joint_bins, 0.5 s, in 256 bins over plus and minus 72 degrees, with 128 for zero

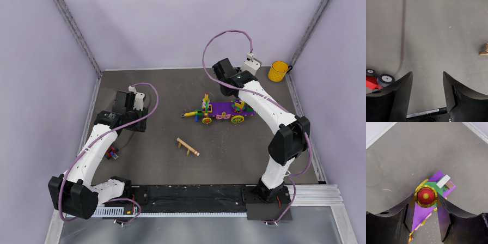R joints 29 102 98 -58 53 60, 412 -218 232, 63 -57 -54, -69 -72 -4, 34. L joints -15 66 60 -49 -1 -1, 268 237 170, 54 -14 -83, -24 -97 0, 48. Camera -162 12 954, 49 4 -87, 0 -100 -4

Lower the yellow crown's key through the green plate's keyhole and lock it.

128 128 128 128 128 128 0 128 128 128 128 128 128 138
